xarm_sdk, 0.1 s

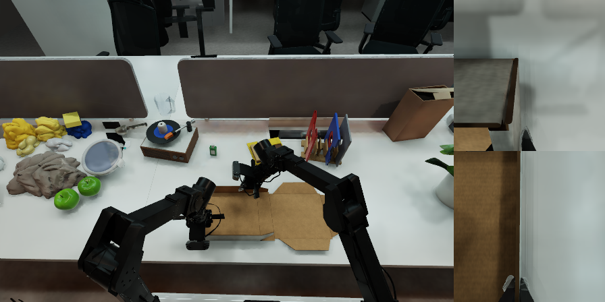R 429 41 39, -2 59 -81, 100 1 -2, 3. L 287 187 27, 16 0 -99, -2 100 0, 8. Camera -66 76 819, 66 3 -75, 2 -100 -2
right.set_servo_cartesian([429.1, 41.3, 38.9, -178.7, -36.0, 90.1])
right.set_gripper_position(26)
left.set_servo_cartesian([287.1, 187.0, 27.4, -180.0, 9.0, -179.0])
left.set_gripper_position(84)

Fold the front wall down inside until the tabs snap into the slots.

right.set_servo_cartesian([427.9, 43.1, 39.4, -178.1, -35.9, 89.8])
right.set_gripper_position(0)
left.set_gripper_position(0)
